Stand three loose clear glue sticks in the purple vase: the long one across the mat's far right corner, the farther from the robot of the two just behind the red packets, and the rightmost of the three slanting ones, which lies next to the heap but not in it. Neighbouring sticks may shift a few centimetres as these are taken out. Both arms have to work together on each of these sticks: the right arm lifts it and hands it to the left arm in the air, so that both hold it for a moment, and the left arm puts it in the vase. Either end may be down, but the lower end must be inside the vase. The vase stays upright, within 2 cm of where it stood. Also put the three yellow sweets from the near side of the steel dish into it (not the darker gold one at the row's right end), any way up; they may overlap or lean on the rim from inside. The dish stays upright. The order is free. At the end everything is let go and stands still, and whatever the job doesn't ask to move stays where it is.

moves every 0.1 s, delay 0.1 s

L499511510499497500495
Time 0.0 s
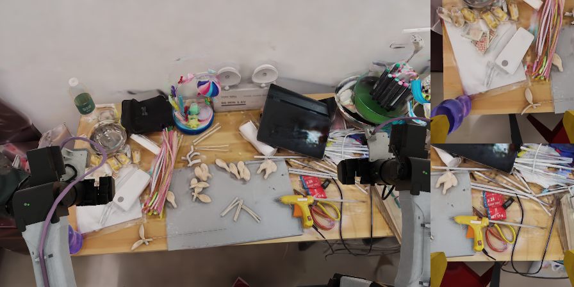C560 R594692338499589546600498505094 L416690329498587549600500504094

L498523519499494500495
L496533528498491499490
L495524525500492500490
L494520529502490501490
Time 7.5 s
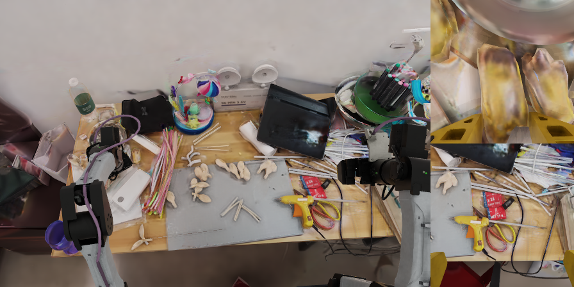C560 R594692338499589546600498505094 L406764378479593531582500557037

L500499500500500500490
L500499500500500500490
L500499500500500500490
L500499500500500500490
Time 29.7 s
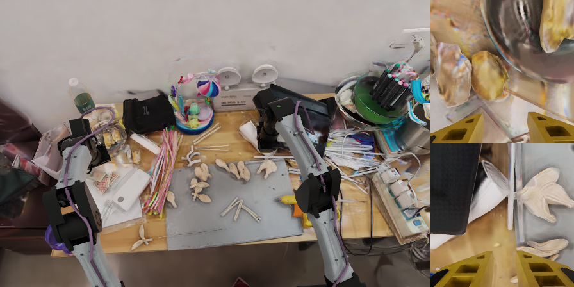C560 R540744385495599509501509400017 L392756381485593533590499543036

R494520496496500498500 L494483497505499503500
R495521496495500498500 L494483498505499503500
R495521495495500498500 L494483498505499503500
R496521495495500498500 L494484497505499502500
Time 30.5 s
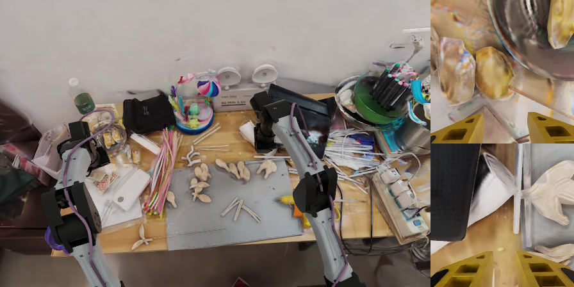C560 R538748387494599509501509400017 L391757380485593533590499543036

R499510491495500498500 L496481499505499502500
R499508491496500498500 L496483500505499502500
R499507491496500498500 L496488501503500502500
R499506492496500498500 L498497501
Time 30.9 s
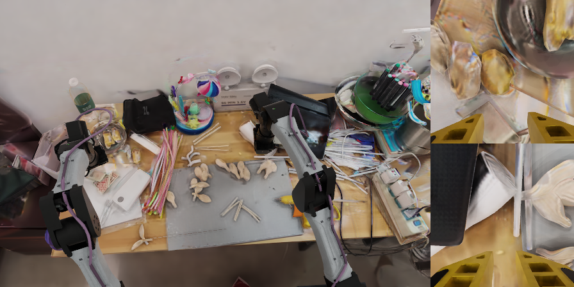C560 R538750387495600508501508400017 L390752380484591537590498544036

R499502495 L500504499
R501501497 L500505499
R502501498 L500505499
R502501499 L500505499
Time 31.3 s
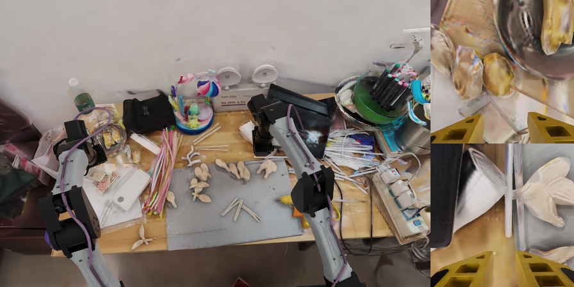C560 R537751385496600505501505400017 L390751380483591538590498543036

L500504499
L500504499
L500504499
L501504499
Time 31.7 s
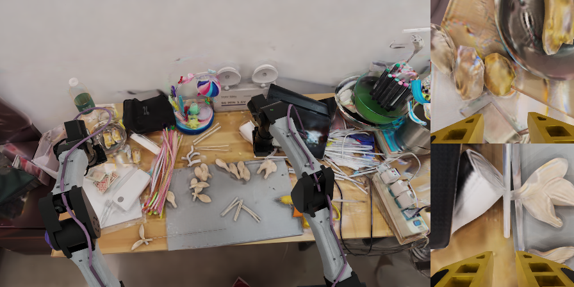C560 R538751385496600505501505400017 L390751380483591538590499543036

L501504499
L501504499
L501504499
L501504499
L501504499
L501503499
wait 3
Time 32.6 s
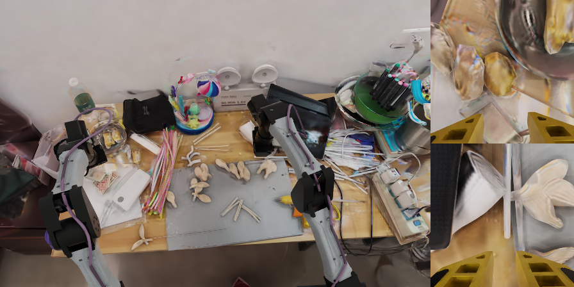C560 R538751385496600505501505400017 L389752380483591538590499543036

L499501501499507500524
L498501502498515501524
L497501503497521501514
L496498505497524500500
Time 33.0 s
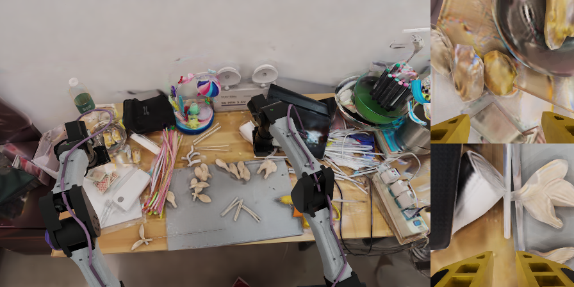C560 R538751385496600505501505400017 L389753379484592536593502537059

L496494508498526500500
L498492508499528499500
L500494507498529499500
L501496505498529499500
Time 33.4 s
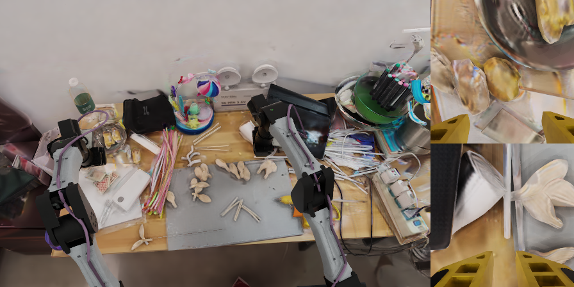C560 R538751385496600505501505400017 L387753381491593535599504515059

L501496505498529499500
L501496504497529499500
L501495504497529498500
L501495503497529498500
